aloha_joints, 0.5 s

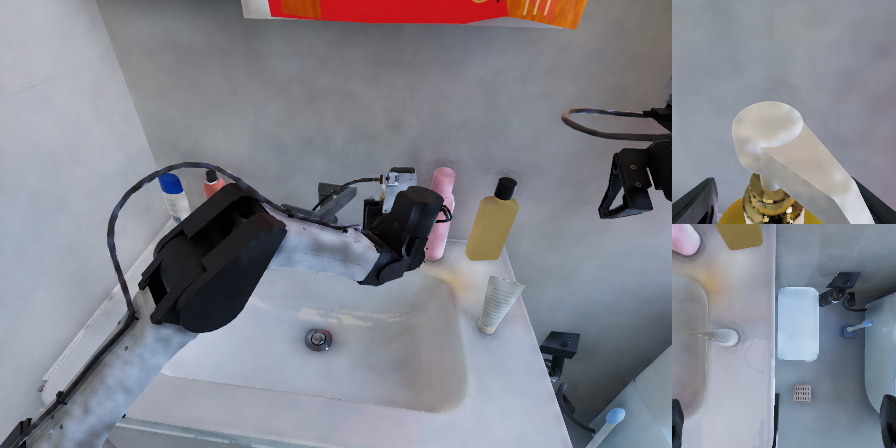R joints -13 78 97 -84 -5 -11, 278 -360 307, 44 -1 -90, -2 -100 0, 98. L joints -50 142 104 22 -56 -14, 507 -74 137, 98 12 -16, 12 -99 -1, 60. Camera -79 -21 554, 77 7 -63, 8 -100 0
[-0.867, 2.480, 1.813, 0.379, -0.971, -0.237, 0.62, -0.232, 1.364, 1.698, -1.458, -0.090, -0.193, 1.00]

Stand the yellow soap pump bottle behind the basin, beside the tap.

[-0.867, 2.480, 1.816, 0.379, -0.971, -0.237, 0.21, -0.232, 1.364, 1.698, -1.458, -0.090, -0.193, 1.00]
